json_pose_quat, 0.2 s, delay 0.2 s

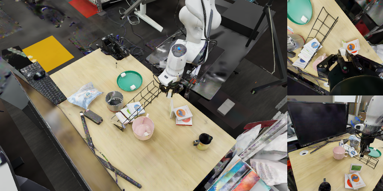R 456 132 179, 2 -1 -100, -59 81 -2, 24. Camera 1074 466 1150, -44 -37 -82, -65 76 0
{"arm": {"position": [0.456, 0.132, 0.179], "rotation": [0.006, -0.308, 0.951, -0.009], "gripper": 0.024}}

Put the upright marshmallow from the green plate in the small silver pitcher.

{"arm": {"position": [0.469, 0.210, 0.178], "rotation": [-0.004, -0.317, 0.948, 0.001]}}
